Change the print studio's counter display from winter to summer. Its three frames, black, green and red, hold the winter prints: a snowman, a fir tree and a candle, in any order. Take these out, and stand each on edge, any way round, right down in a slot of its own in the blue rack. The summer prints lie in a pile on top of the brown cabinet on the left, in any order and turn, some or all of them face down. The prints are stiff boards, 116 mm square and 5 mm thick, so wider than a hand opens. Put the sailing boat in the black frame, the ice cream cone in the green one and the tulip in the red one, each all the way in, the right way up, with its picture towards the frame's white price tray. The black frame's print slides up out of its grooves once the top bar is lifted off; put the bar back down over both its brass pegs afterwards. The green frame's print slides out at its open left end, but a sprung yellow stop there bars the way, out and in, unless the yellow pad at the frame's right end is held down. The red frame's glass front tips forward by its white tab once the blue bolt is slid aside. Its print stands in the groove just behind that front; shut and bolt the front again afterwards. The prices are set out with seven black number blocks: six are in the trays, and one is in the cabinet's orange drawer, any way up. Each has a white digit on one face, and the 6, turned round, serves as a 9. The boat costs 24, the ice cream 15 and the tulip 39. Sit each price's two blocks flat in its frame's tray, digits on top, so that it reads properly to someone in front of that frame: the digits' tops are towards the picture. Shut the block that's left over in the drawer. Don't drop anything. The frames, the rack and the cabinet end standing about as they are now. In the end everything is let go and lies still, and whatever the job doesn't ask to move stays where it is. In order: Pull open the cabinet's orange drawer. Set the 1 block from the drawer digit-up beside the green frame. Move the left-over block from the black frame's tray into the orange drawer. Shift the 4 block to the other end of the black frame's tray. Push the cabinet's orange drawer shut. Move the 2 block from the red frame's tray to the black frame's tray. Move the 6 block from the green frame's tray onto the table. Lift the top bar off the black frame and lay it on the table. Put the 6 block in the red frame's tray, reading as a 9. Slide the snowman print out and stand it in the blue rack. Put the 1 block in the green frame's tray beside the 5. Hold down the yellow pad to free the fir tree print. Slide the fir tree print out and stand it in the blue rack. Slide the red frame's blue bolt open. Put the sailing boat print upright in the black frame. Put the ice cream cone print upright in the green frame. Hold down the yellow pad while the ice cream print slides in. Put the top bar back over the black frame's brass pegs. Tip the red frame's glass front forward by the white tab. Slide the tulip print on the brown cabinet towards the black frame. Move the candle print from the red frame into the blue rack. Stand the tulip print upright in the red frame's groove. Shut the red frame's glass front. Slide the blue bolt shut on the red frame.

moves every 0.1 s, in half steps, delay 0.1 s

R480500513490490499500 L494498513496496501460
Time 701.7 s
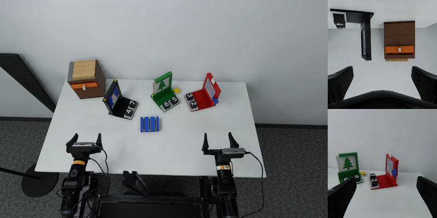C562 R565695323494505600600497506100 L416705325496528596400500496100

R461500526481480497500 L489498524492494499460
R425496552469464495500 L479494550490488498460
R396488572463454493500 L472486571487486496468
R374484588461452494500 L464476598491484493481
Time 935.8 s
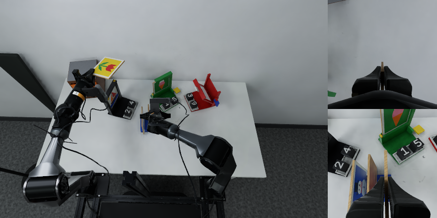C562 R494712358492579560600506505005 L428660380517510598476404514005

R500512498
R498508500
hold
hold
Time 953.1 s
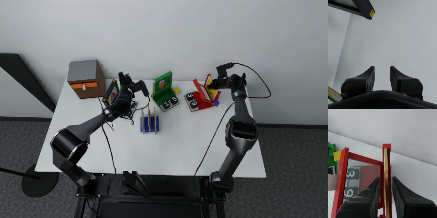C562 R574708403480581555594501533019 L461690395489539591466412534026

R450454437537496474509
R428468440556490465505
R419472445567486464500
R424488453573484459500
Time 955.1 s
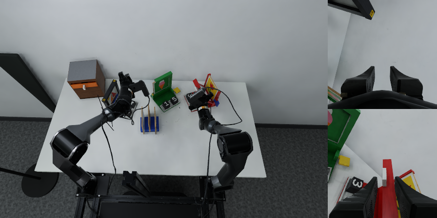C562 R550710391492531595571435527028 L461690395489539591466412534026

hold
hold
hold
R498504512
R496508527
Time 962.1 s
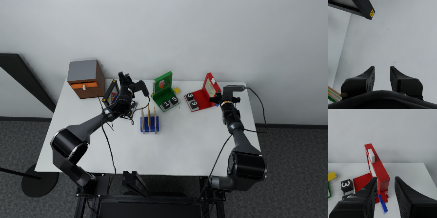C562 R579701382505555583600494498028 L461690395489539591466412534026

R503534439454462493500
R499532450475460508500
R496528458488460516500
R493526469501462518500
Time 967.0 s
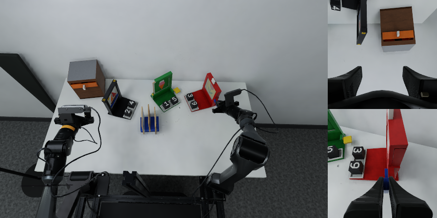C562 R579720380472567569594504535008 L415674343492549587400497492069

R491500522
R491500524
R494500517
R497500509
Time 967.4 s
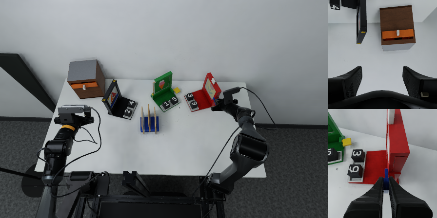C562 R577720383472567569594504535008 L415673343492549587400497493069

hold
hold
hold
hold
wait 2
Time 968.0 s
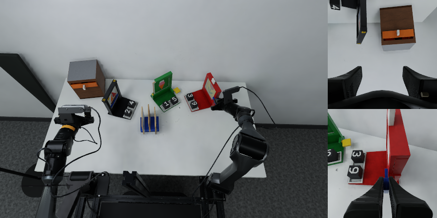C562 R577720383472567569594504535008 L415673343492549587400497493069

hold
hold
R498500500500500500521
R498500500500500500521
R500500500500500500515
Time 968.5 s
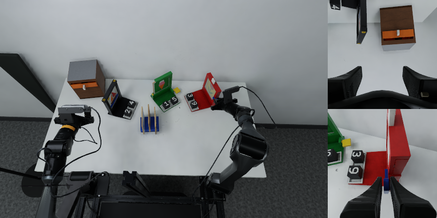C562 R577720384472567569594503535019 L415673343492549587400497493069

hold
R504500497
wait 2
R504490485
R508480474
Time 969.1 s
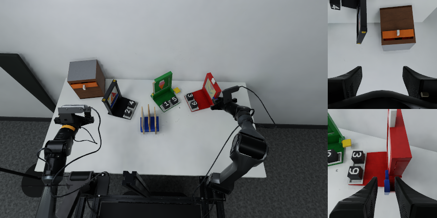C562 R577720384472567569594504535027 L415673343492549587400497493069

R511474468
R507472465
R489460453498504500540
R473448441496510501540
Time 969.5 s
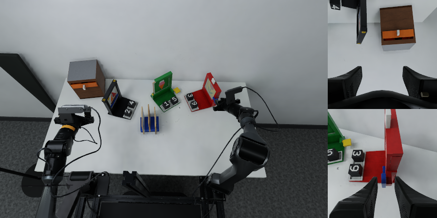C562 R579716380473567569594503534035 L415673343492549587400497493069

R454416412502518498527
R443394389505524495509
R437378374516526498500
R438374370523526503500
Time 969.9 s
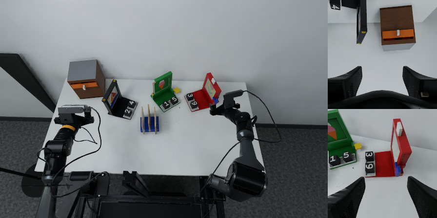C562 R569698363481565573597501524070 L415673343492549587400497493069

R445382373529520508500
R450390380532516513500
R462422405524508515500
R476448431518506513500
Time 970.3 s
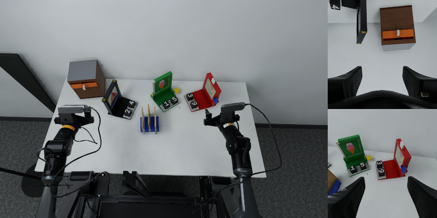C562 R560679345485551584599502517070 L415673343492549587400497493070

R490476461509502509500
R499496482
R503504493
R499504496
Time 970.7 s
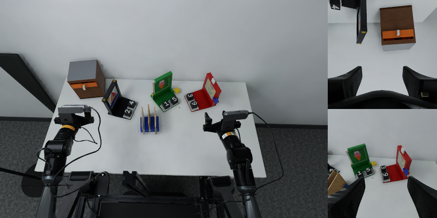C562 R558674338483545588599506516070 L415673343492549587400497493070

R499504496
R499504496
R502504498
hold
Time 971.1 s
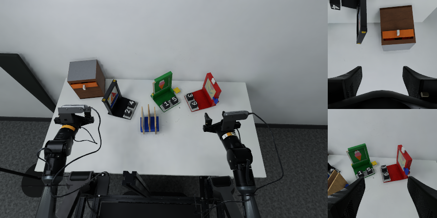C562 R558674338483545588599507515070 L415673343492549587400497493070

hold
hold
hold
hold
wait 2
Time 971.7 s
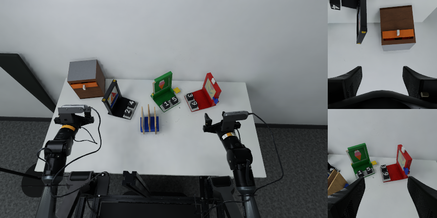C562 R558674338483545588599506516070 L415673343492549587400497493070

hold
hold
hold
hold
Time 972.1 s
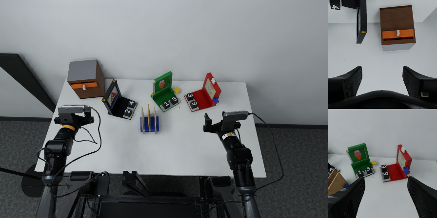C562 R558674338483545588599506516070 L415673343492549587400497493070

hold
hold
hold
hold
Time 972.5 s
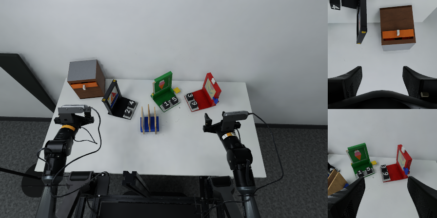C562 R558674338483545588599506516070 L415673343492549587400497493070

done
